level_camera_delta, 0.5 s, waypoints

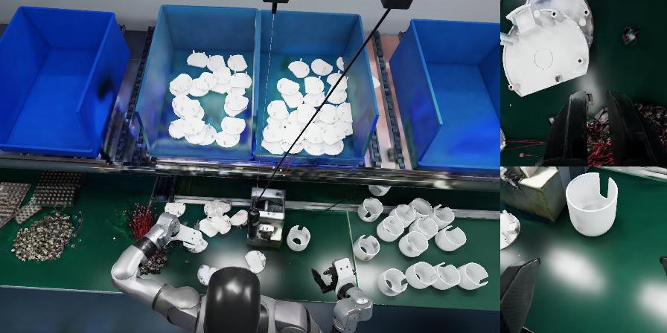R 269 960 268, -31 59 75, 94 6 34, 81. L -219 1039 371, 6 100 -4, -27 -2 -96, 13. Camera 1117, 2 83 56, 100 -3 0

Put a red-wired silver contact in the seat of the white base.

R500500500 L456506549503476506499
